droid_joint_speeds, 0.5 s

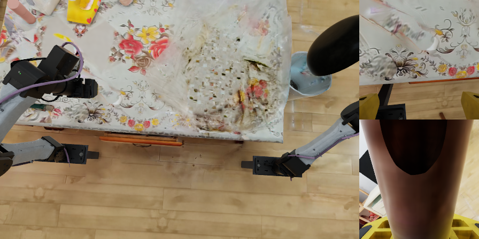R joints -41 142 131 2 -36 36, 582 -835 273, 99 -8 -12, -14 -74 -66, 23. L joints -32 78 84 -82 0 -32, 220 323 237, 19 -12 -97, -1 -99 12, 79. Camera -3 1 1036, 17 -3 -98, 6 -100 4

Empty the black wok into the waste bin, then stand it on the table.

[0.05, -0.12, -0.04, -0.09, -0.05, -0.22, 1.00, 0.00, 0.00, 0.00, 0.00, 0.00, 0.00, 0.16]
